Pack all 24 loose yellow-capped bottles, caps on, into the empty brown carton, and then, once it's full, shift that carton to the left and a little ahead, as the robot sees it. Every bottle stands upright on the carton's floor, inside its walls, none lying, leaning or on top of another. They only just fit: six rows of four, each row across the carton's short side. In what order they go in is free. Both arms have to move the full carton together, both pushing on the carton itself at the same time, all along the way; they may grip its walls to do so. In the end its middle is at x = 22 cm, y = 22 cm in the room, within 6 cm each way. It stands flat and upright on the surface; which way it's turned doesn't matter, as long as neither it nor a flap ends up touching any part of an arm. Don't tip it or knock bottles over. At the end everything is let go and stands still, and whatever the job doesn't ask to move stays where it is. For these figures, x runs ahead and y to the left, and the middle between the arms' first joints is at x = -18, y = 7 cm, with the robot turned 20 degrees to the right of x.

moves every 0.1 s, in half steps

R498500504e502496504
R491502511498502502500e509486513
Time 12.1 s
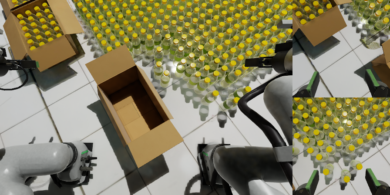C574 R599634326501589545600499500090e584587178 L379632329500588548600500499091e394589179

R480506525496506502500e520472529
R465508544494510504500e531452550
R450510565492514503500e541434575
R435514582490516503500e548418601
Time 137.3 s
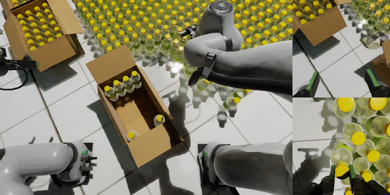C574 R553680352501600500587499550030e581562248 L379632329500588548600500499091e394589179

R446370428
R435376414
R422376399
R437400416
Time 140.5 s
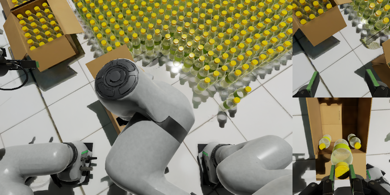C574 R489639277502600501587498550030e587566210 L379632329500588548600500499091e394589179

R478494463
R482492467
R484492469
R484494471
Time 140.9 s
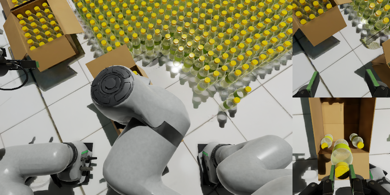C574 R487640275502600501587498549030e586566210 L379632329500588548600500499091e394589179

R484496469
R484496469
R486494471
R490490473
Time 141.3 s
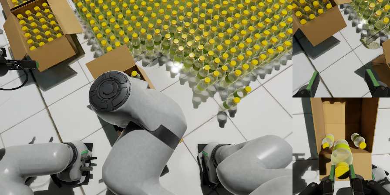C574 R485642274502600501587498550030e586566210 L379632329500588548600500499091e394589179

R491486477
R493484478
R493484480
R493484480
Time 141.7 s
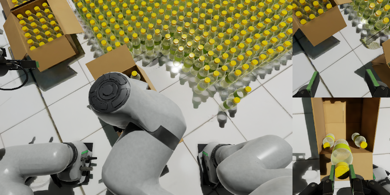C574 R485642273502600500587499549030e586566210 L379632329500588548600500499091e394589179

R495484482
R497484488
R500484494
R502488498
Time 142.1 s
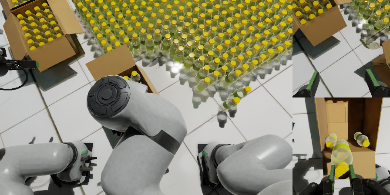C574 R484641271500600500587500549030e587566209 L379632329500588548600500499091e394589179

R504494498
R506498498
R506500498
R506500500
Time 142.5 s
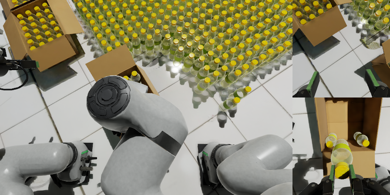C574 R484640271500600500587500548030e587566209 L379632329500588548600500499091e394589179

hold
hold
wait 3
R502514500
R504526498
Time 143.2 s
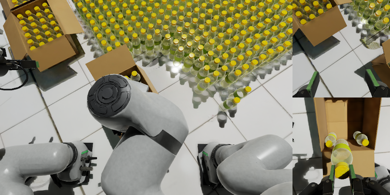C574 R485640271501600500588500548030e587566209 L379632329500588548600500499091e394589179

R504548498
R504568498
R502588496
R501602492
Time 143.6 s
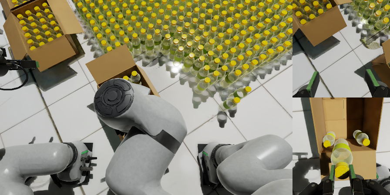C574 R486648270502600498588499547030e587566209 L379632329500588548600500499091e394589179

R501610490
R501614490504496504490
R501614492
R500614494
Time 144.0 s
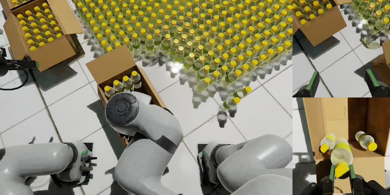C574 R486662269501600499588500547030e586566210 L379632329500588548600500499091e394589179

R500612496
R498610496
R498582498
R498576496
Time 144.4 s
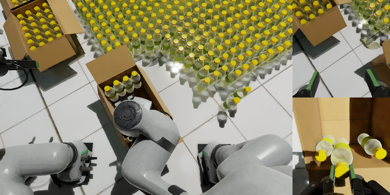C574 R487675269501600499588500548030e583565214 L379632329500588548600500499091e394589179

R496568498
R498564498
R498560498
R500554500
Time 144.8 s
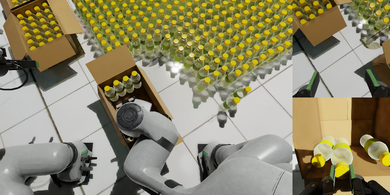C574 R486682269500600498587501549030e580564217 L379632329500588548600500499091e394589179

R500550500
R500542500
R500538500
R500536500
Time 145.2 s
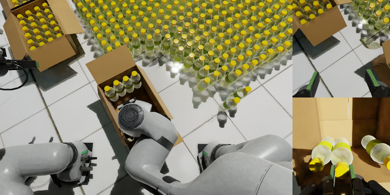C574 R486686269500600498588501548030e578564220 L379632329500588548600500499091e394589179

R500536500
R500534500
R500532500
R500526500
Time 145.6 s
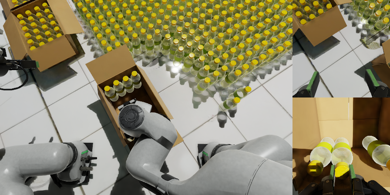C574 R486688268500600497588502548030e577563221 L379632329500588548600500499091e394589179

R502522500
R502518500
R502518500506498498490
R502516500506498498490
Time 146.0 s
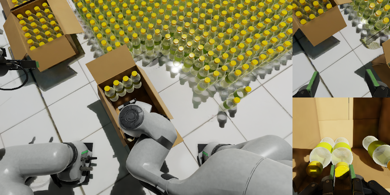C574 R486689268500600498588501548030e577563222 L379632329500588548600500499091e394589179

R502516500506498498490
R502514502
R502510502
R502506502
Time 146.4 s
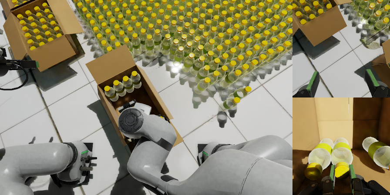C574 R486690268500600500587500549030e576563222 L379632329500588548600500499091e394589179

R502504502
R502504502
R504504502
R504504502
R504504500
R502504500
R502504500
R502504500
R502504500
R502504500
R502504498
R502504498498500500514
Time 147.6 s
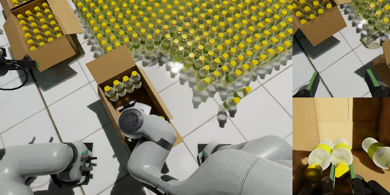C574 R486690269500600500587500549030e576563222 L379632329500588548600500499091e394589179

R502504498498500500508
R502504498498500500508
hold
R496494500
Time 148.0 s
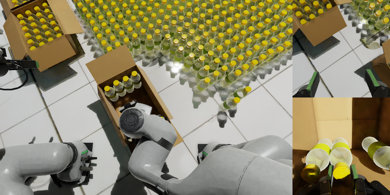C574 R487692268501600499587500549037e575563223 L379632329500588548600500499091e394589179

R496490502
R496490502
R496490502
R496490502
R498492502
R500494500
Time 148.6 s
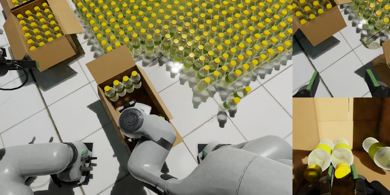C574 R486691269500600500587500549037e576563223 L379632329500588548600500499091e394589179

R502478502
R502462502
R506432506
R510408507
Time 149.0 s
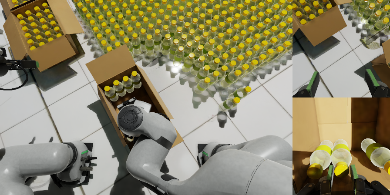C574 R486686271500600500588500548037e577564220 L379632329500588548600500499091e394589179

R525406512498502500500
R539412515498508500500
R561438524498510500522
R574462531498512500522
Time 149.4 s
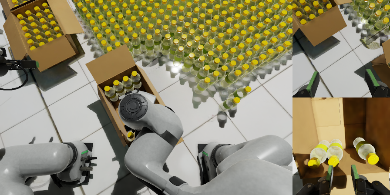C574 R490674276500600501590500543044e583565213 L379632329500588548600500499091e394589179

R582482535498512500520
R590496540498512500511
R592502542496514498500
R593504544496514498500
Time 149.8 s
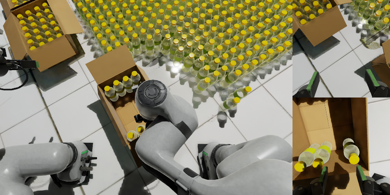C574 R501671283499600501593500536060e587567208 L379632329500588548600500499091e394589179

R593506546498514498500
R593506548498512498500
R593506548498512498500
R595506548498512496500
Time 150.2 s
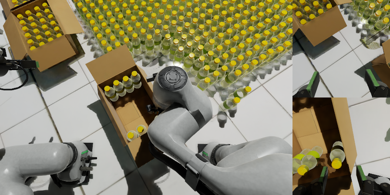C574 R512671292498600500596502528060e588568206 L379632329500588548600500499091e394589179

R595506548500512496500
R595506548500512496500
R595506548498512496500
R595506548498512496500
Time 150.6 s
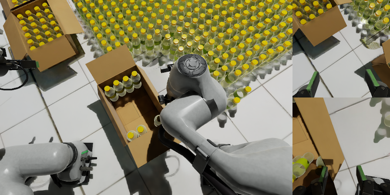C574 R524671300498600500598502521060e588568204 L379632329500588548600500499091e394589179

R593506548498514496500
R593508548498514496500
R591510548498512496500
R591512548498512496500
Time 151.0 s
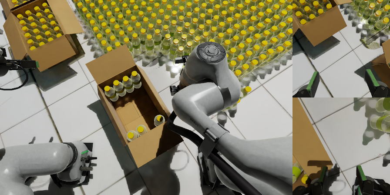C574 R537671309499600501599501512060e586568205 L379632329500588548600500499091e394589179

R589514550498512496500
R587518552498512496500
R585524553498512498500
R583528557498512498500
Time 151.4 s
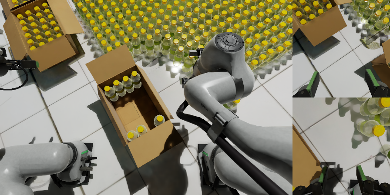C574 R549671316499600501600501504060e584567207 L379632329500588548600500499091e394589179

R580532559498512498500
R580536559496512498500
R573536557496510498500
R565534554496508498500
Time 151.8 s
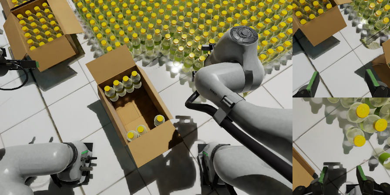C574 R561674323499600501600501496060e582565212 L379632329500588548600500499091e394589179

R553532547496506498500
R534526534
R528524530498504498500
R526522528498504498500
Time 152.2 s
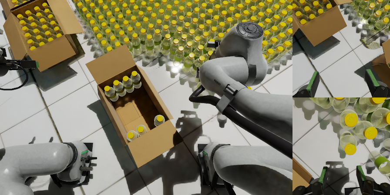C574 R566677327499600501600501492060e582564218 L379632329500588548600500499091e394589179

R526522526498506498500
R525520522
R521522519
R519522519498504498500
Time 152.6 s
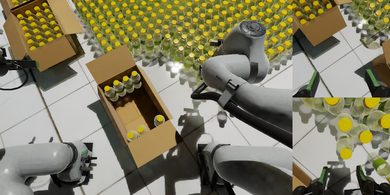C574 R569678330499600501599501489060e581563221 L379632329500588548600500499091e394589179

R519524519
R519524517
R517524515498502498500
R513520513
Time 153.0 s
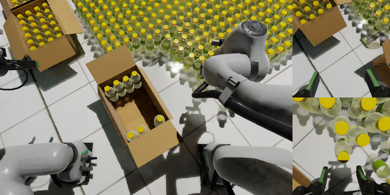C574 R571679331499600501599501488060e581563223 L379632329500588548600500499091e394589179

R509518511
R507514508
R505514508
R505514508
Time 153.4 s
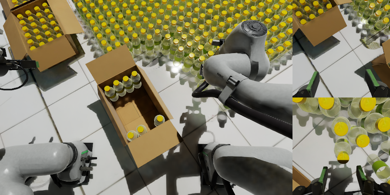C574 R571680331499600501599501488060e581563224 L379632329500588548600500499091e394589179

R505514508
R506512506
R504508504
R502504502
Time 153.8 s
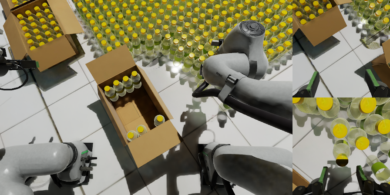C574 R572681332500600500599500488060e581562226 L379632329500588548600500499091e394589179

hold
hold
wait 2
R500512502
R500528504
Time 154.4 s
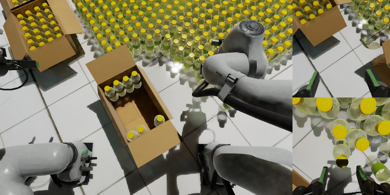C574 R572682333500600500599500488060e581562227 L379632329500588548600500499091e394589179

R500538504
R500546500
R500544496
R500540494
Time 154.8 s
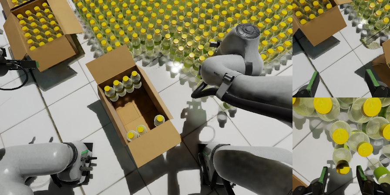C574 R572687334500600500599500488060e581562231 L379632329500588548600500499091e394589179

R501534492
R501532492
R501528492
R501526492
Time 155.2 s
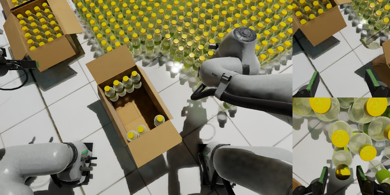C574 R572691334500600500599500488060e581561234 L379632329500588548600500499091e394589179

R501518490
R501514490
R501508490500500498460
R501506492500500498460
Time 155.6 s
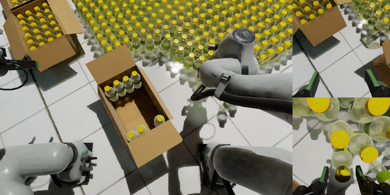C574 R572692334500600500599500488053e581561235 L379632329500588548600500499091e394589179

R499506492500500500460
R499506492500500500460
R499506492500500500461
R498504494500500500470
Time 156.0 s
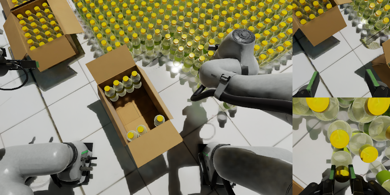C574 R572692333500600500599500488030e581561235 L379632329500588548600500499091e394589179

R498504494500500500470
R499504492500500500470
R499504492
R499504492
R499504492
R499504492
R497486492
R497468490
R487436483500496500490
R477406477500492500490
R454372463500486500490
